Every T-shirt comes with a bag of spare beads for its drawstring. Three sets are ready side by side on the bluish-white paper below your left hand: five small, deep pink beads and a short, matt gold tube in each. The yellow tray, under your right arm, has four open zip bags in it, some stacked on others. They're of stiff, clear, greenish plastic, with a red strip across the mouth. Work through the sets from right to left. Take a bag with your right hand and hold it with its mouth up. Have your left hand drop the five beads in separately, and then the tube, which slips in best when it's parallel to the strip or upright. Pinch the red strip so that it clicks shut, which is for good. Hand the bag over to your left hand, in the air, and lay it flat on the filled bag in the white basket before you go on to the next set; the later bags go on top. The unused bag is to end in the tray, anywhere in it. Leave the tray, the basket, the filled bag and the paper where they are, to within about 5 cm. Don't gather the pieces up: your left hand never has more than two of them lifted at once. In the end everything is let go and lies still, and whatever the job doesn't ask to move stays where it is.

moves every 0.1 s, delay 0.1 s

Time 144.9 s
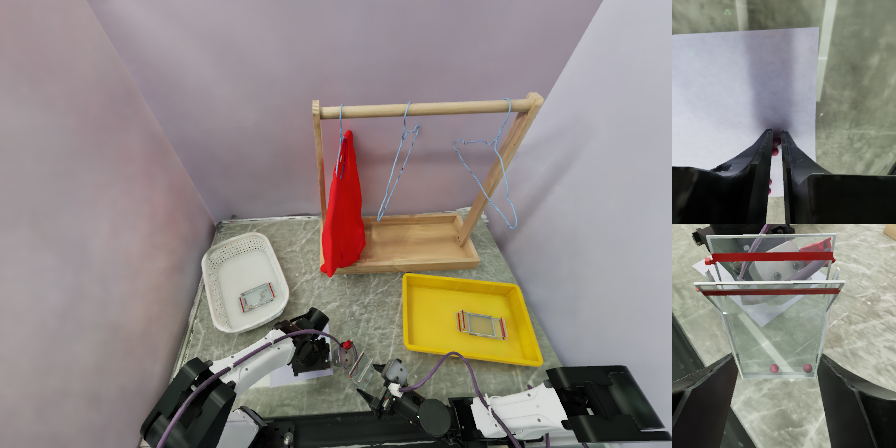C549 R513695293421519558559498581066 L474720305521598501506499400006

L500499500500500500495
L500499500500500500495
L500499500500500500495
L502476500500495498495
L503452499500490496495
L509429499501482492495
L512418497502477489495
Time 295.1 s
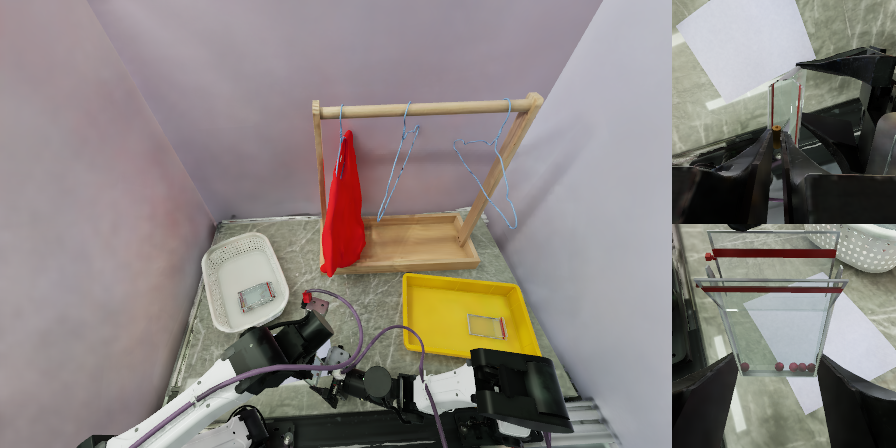C549 R481696296407520532533500594066 L478672297511590543595503469006

L504499500500502497495
L502499500
hold
hold
hold
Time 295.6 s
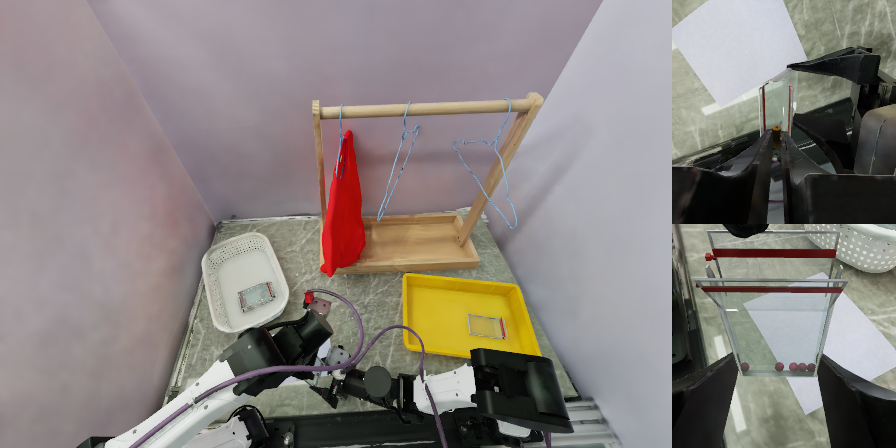C549 R481696296407520532533500594066 L479672297515589542594500466006

hold
L499500501500499501540
L499500501500499501540
L499500501500499501540
L499500501500500501513
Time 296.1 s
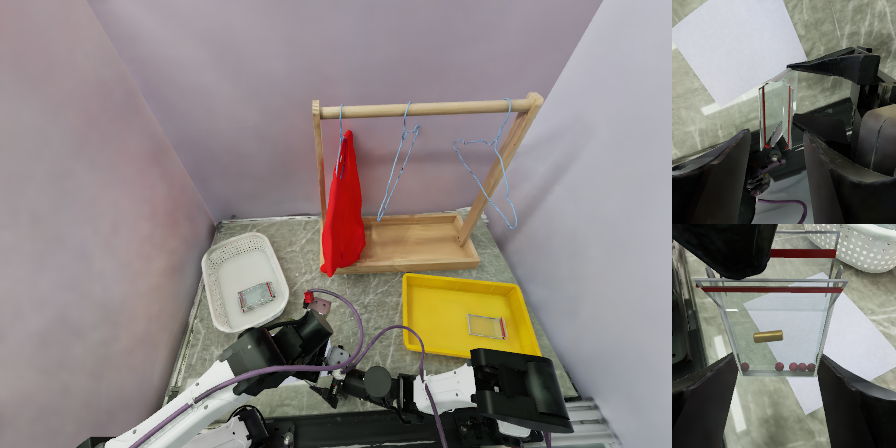C549 R481696296407520532533500594066 L479672297515589542594500467045

L499500501500499501509
hold
hold
hold
hold
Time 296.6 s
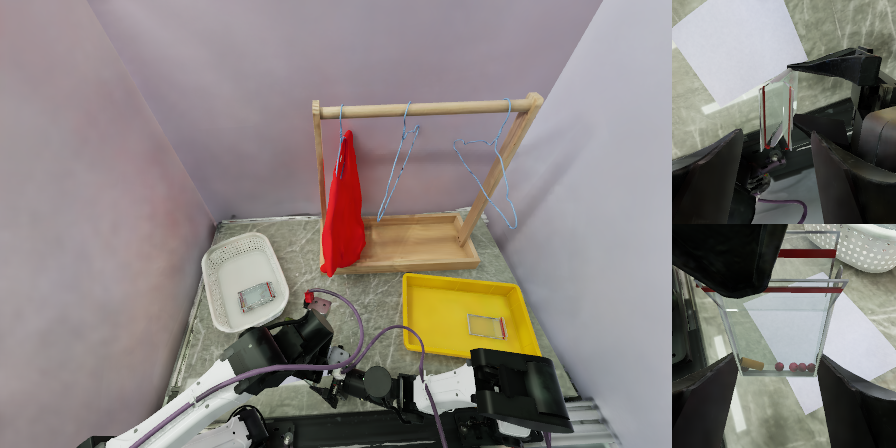C549 R481696296407520532533500594066 L479672297515589542594500467055

L496501501494500496500
L494503503488501491500
L493505502482502487500
L497506498479506484500
L505509493483510487500
